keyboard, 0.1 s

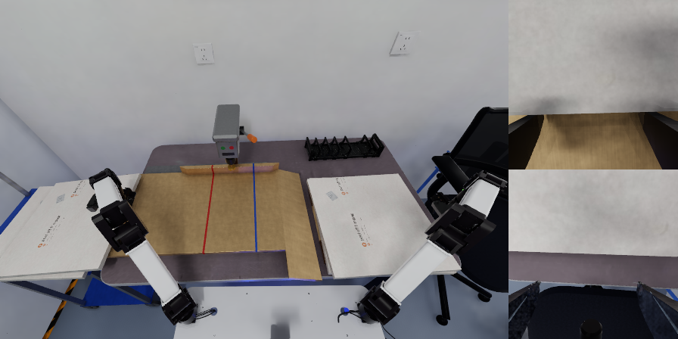R 721 782 405, 5 100 -2, -7 2 100, 88. L -562 787 455, -20 98 -2, -3 2 100, 87. Camera 863, -2 75 67, 100 3 0

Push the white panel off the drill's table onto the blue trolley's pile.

L> a15 j1
